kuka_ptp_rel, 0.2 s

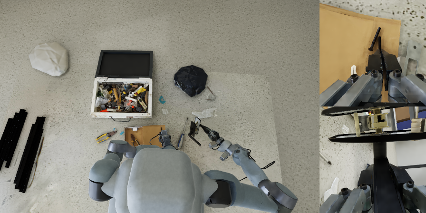R joints -81 25 -5 81 -53 28 41, 345 -288 223, 66 70 -27, 31 8 95, 22. L joints 40 -82 65 -68 -82 -26 -72, 334 -12 12, 60 17 -78, 29 -96 1, 2. Camera 60 12 1502, 31 1 -95, 6 -100 1

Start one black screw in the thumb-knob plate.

R: GRIP(0.0)
L: PTP_REL {A1 -0.55, A2 0.94, A3 0.08, A4 -2.83, A5 0.34, A6 0.40, A7 -1.96}
L: GRIP(0.0)
